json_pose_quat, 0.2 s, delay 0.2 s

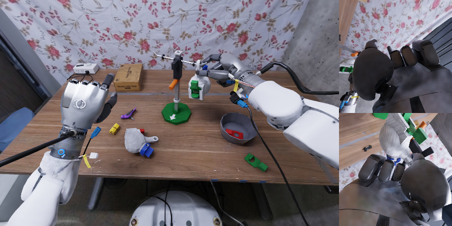R 580 -74 264, 41 80 -44, -90 45 -2, 20, tips -38 -146 234, -38 -176 234, -13 -138 139, 5 -143 129, 24 -148 124. L 479 207 265, 95 2 -32, 32 -1 95, 35, tips -58 145 226, -56 189 226, -25 148 130, -6 152 122, 12 163 111. Camera 111 24 538, 69 1 -73, 0 -100 -1
{"right": {"position": [0.580, -0.074, 0.264], "rotation": [0.453, -0.451, 0.720, 0.272], "gripper": 0.020, "thumb": [-0.038, -0.146, 0.234], "index": [-0.038, -0.176, 0.234], "middle": [-0.013, -0.138, 0.139], "ring": [0.005, -0.143, 0.129], "little": [0.024, -0.148, 0.124]}, "left": {"position": [0.479, 0.207, 0.265], "rotation": [0.404, 0.572, 0.577, 0.421], "gripper": 0.035, "thumb": [-0.058, 0.145, 0.226], "index": [-0.056, 0.189, 0.226], "middle": [-0.025, 0.148, 0.130], "ring": [-0.006, 0.152, 0.122], "little": [0.012, 0.163, 0.111]}}

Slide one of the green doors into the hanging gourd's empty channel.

{"right": {"position": [0.582, -0.069, 0.256], "rotation": [0.487, -0.430, 0.699, 0.299], "gripper": 0.000}, "left": {"gripper": 0.037}}
